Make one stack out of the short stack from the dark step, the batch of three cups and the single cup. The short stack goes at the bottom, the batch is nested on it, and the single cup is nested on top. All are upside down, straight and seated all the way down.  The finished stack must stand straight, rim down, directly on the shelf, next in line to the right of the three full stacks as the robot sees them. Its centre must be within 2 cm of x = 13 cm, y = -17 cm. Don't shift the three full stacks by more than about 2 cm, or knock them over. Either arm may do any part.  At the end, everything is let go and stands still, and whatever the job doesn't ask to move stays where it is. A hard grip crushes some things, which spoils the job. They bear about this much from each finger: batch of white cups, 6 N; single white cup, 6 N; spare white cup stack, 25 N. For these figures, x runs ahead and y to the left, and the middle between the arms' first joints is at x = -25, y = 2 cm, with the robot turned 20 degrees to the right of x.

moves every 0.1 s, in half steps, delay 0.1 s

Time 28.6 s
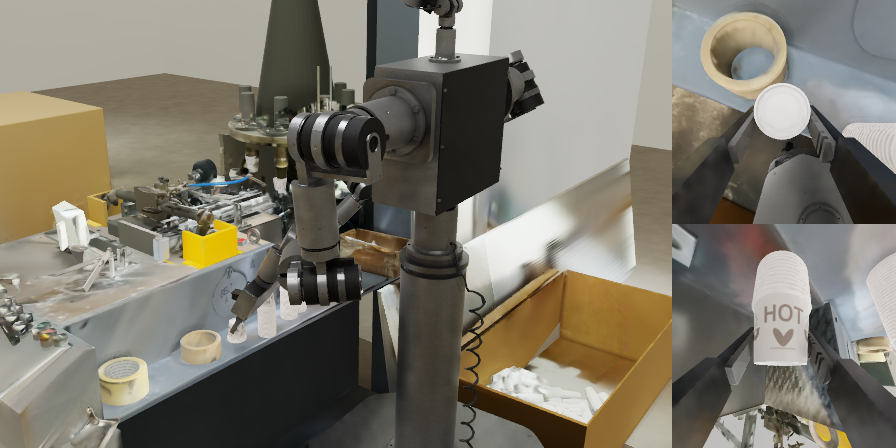C520 R475717739431571485523502403037e552605754 L441722651453587516534501594037e487657576

R546516430497474500500e499508486
R506502488
hold
hold
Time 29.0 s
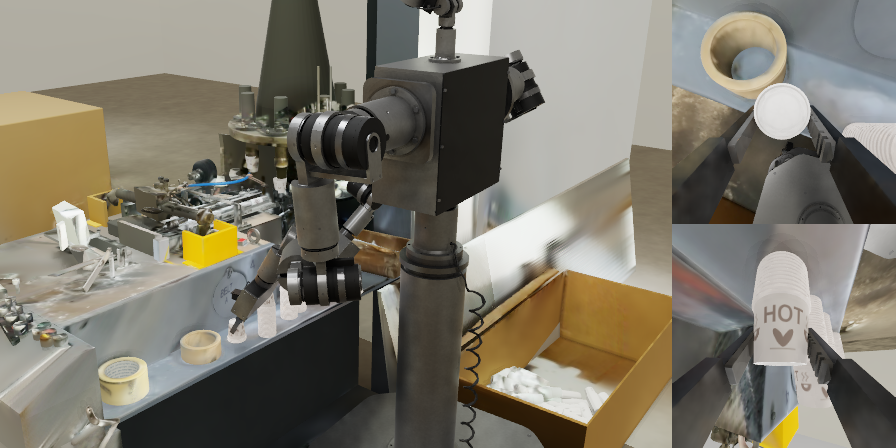C520 R484720724435571472540500408037e552607751 L441722651453587516534501594037e487657576

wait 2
R500502500
R500506500
R502508499
R502508499
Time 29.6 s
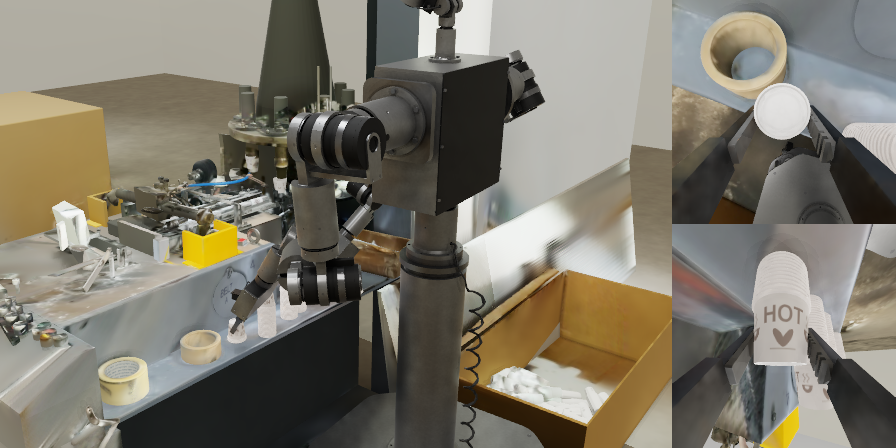C520 R483721724435571472540500408037e552607750 L441722651453587516534501594037e487657576

R500506500
R500506500
R500506500
R501506502
